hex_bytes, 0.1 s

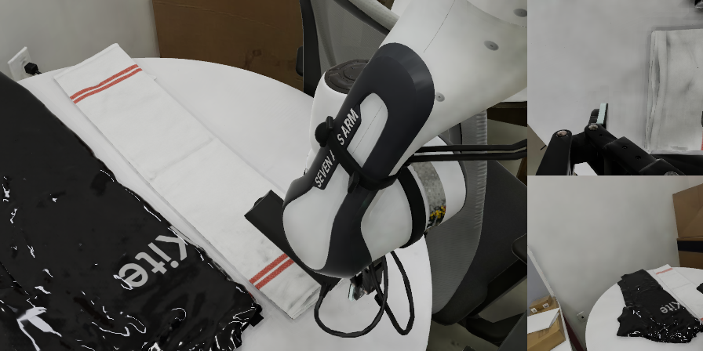R 91 742 492, 0 100 0, -66 0 75, 85. Camera 788, 0 74 67, 100 0 0

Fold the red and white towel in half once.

7FF80881B8008008004CC
